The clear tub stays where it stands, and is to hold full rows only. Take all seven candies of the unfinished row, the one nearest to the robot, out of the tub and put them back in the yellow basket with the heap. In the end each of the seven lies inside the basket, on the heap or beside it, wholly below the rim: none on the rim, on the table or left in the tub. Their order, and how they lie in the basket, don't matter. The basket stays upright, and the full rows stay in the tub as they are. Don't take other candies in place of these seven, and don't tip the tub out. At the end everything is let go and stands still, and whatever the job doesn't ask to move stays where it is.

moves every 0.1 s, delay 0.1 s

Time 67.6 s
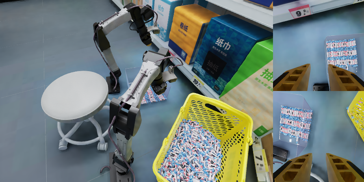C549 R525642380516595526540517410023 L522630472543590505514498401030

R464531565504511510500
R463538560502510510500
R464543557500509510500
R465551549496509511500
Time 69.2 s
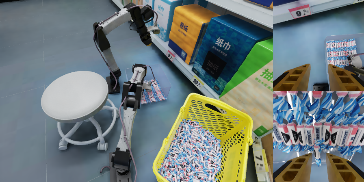C549 R500701415489599498523501403023 L522630472543590505514498401030

R494497501
R495497501
R495498501
R496499501
R498500500
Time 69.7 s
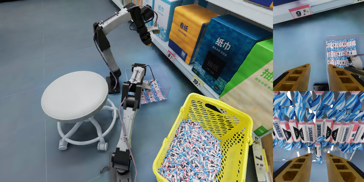C549 R498700415489599498522501403023 L522630472543590505514498401030

hold
R502501499
hold
hold
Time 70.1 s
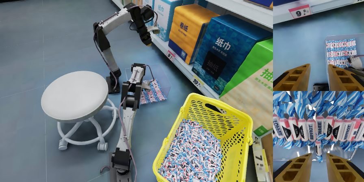C549 R498700415489599498522500402023 L522630472543590505514498401030

hold
R502502500
R503504500500499498500
R503506500
R502508499
R501510498
R501511497
R500513495
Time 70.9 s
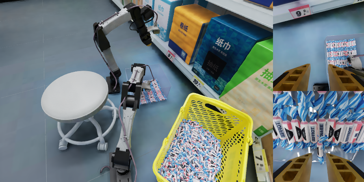C549 R499701416490599499522501402023 L522630472543590505514498401030

R500512495
R500512496
R500511495
R500510495
